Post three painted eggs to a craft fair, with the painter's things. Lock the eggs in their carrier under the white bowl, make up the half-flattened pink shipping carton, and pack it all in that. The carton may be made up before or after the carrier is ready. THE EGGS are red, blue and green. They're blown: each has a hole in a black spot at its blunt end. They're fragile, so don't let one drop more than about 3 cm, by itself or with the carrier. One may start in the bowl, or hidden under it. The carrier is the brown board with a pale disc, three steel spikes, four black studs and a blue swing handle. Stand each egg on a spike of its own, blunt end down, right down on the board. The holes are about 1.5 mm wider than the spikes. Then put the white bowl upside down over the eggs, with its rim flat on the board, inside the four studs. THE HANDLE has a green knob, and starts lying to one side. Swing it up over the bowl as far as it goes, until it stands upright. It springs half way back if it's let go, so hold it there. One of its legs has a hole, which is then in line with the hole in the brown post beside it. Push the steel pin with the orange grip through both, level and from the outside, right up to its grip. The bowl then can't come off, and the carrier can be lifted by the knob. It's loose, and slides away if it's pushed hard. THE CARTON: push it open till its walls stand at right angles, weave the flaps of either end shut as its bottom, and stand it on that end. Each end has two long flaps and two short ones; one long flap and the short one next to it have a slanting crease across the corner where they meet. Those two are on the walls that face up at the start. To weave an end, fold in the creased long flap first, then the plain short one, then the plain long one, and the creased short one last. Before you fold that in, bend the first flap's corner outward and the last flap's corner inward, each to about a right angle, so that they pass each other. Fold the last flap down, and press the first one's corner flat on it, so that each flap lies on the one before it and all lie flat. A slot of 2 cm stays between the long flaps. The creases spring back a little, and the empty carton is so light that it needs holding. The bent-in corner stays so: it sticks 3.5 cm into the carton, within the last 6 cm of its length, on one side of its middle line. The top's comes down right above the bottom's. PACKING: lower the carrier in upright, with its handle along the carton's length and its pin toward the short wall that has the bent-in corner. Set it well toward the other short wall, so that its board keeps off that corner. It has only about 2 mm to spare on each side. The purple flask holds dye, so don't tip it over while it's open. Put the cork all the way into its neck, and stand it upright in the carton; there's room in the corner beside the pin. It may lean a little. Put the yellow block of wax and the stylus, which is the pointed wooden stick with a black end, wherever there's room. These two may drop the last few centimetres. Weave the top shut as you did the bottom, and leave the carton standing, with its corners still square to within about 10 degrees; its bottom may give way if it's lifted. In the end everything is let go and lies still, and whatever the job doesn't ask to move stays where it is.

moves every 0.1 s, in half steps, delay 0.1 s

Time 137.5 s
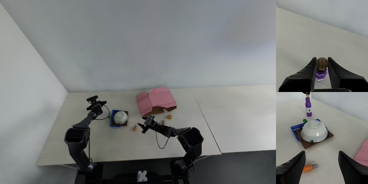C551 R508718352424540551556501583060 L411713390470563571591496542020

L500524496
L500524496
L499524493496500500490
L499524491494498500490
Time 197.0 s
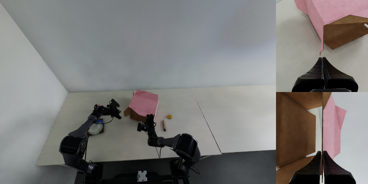C551 R525709361494533594512407534003 L467710366548578540569495427000

R492496503 L481492514506494502500
R492496503 L483494515506494502500
R492496503 L488496512504496502500
R492496503 L492498508
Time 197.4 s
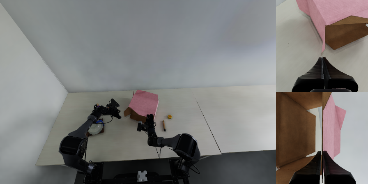C551 R525709361494533594512407534003 L466710367547578541569497428000

R492496503 L493498506
R492496503 L496498505
R495496502 L496498505
R497496501 L496498505
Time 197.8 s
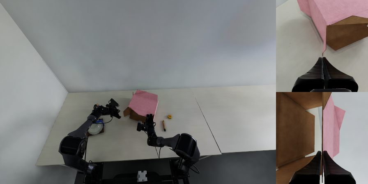C551 R525709361494533594513407534003 L465710367546578542570497429000

R499496502 L496498505
L496498505
L496498505
L498498504
L498498504
L498498504
L498498506
L498498506
L498498504
L498498504
R500498500501498498540 L496498505
R500498500501498498540 L496498505
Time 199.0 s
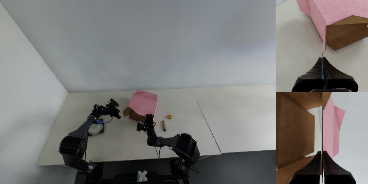C551 R524709361494533594513407534013 L465710367546578542570497428000

R500500500501500498540 L496498505
R500500500501500498536 L498498504
R500498500501498498523 L498498504
R503500499501500498509 L498498504
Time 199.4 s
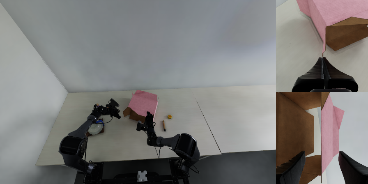C551 R524709361494533594513407533065 L465710367546578542570497428000

L498498504
L498498504
L498498504
R499490471499498502500 L498498504
R493480443498498506500 L498498506
R494478435496498505500 L498498504
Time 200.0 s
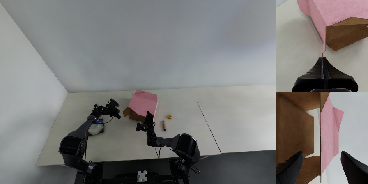C551 R522707358491533594515407534069 L465709368546578542570497429000

R475484466492494514500
R455488499490492524500
R459494511491492522500
R445488518489488528500
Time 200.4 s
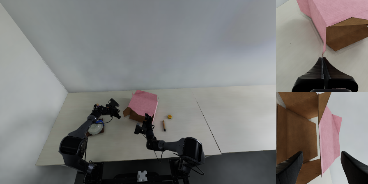C551 R516704354485535592524411538069 L465709368546578542570497429000

R434486524487486531500
R443488522489488526500
R439486522487486525500
R435486527485486526500
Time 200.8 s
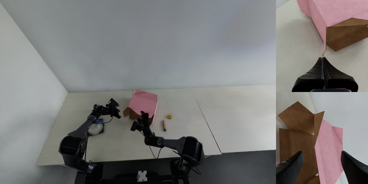C551 R508701357474537589535417544069 L465709368546578542570498429000

R445490523486488522500
R442486526486486524500
R438482530483482525500
R448486526485484522500
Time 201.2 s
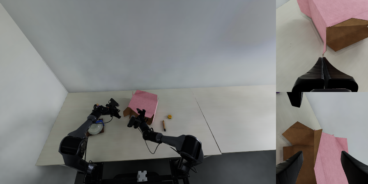C551 R496697362461539584544428554069 L465709368546578543570498429000

R448482532480484522500
R445480540476484522500
R458486533479486515500
R467488538475486513500
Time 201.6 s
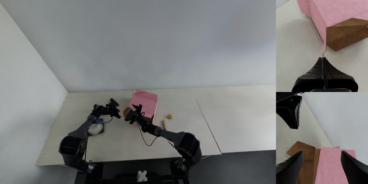C551 R487692368449541576549441564069 L465709368546578543570498429000

R472490547469484513500
R478488558460482514500
R486486559458480513500
R508498555454482507500
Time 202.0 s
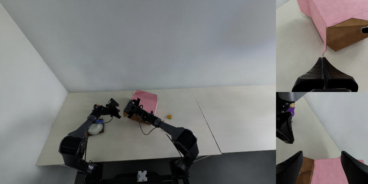C551 R483690376441547565548456576069 L465709368546578543570498429000

R527510550452482502500
R551528543453490494500
R567540536456498486500
R555538523465500485500
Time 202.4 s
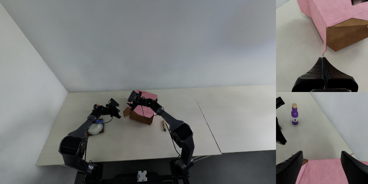C551 R489691386436561546543479588069 L465709368546578543570498429000

R561540519467504484500
R569540518467508484500
R567538517471510486500
R574538515472512484500
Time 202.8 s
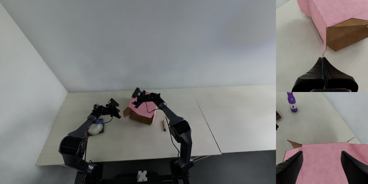C551 R499696389443573537545490589069 L465709368546578543570498429000

R578540515471512481500
R573536511473512482500
R568552509476512486500
R559566505479512487500
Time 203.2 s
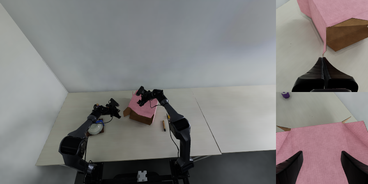C551 R509701391451581531551497586069 L465709368546578543570498429000

R548570505483508489500
R535566495484504491500
R523558486486502492500
R517552481486500492500
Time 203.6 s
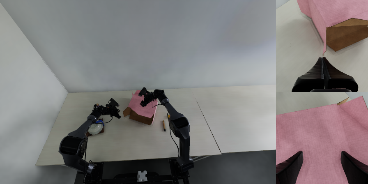C551 R515710393456586527555501584069 L465709368546578543570498429000

R515550480488498493500
R511538485489498495500
R509536484489498495500
R512544481487498495500
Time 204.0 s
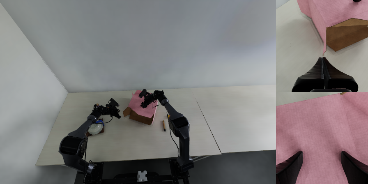C551 R516713391458587525555502584069 L465709368546578543570498429000

R513548479487498495500
R513548479487498495500
R514552478485498494500
R514558476483498493500
R515564474482498492500
R516568472480498492500
R516568472480498492500
R516566472482496492500
R515566474482496492500
R515566474482498492500
R516566472480498492500
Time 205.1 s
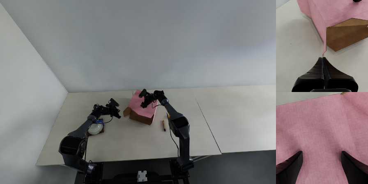C551 R516713391458587525554502584069 L465709368546578543570498429000

R516566472480498492500
R516566472482498492500
R515566474482498492500
R515566474482498492500
R516566472480498492500
R516566472480498492500 L509522519
R516566472482498492500 L518542540
R515566474482498492500 L517542537
R515566474482498492500 L530542538
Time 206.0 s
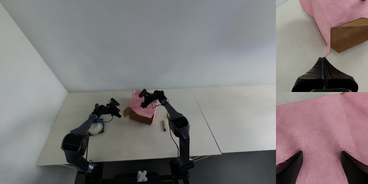C551 R516713391458587525554502584069 L466715373545579543571498430000

R516566472482498492500 L540544540
R516566472482498492500 L536534534
R514566471480498492500 L540522503
R516566472480498492500 L543506475
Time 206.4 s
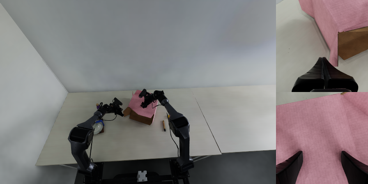C551 R516713391458587525554502584069 L470720378545579543571498430000

R516566472482498492500 L553500461
R513564473482498492500 L556496454
R513566473482498492500 L539492469
R516566472480498492500 L538494477
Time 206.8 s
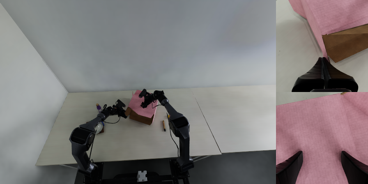C551 R516713391458587525554502584069 L477721373545578543571498429000

R514566471480498492500 L540496482
R514566471482498492500 L542496483501500498500
R513566473482498492500 L532496485
R515566474482498492500 L527500492
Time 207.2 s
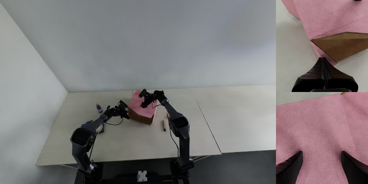C551 R516713391458587525554502584069 L482721372545578544571498430000

R514566471480498492500 L525504497
R514566471480498492500 L523506501
R514566471482498492500 L525508502
R513564473482498492500 L525508502
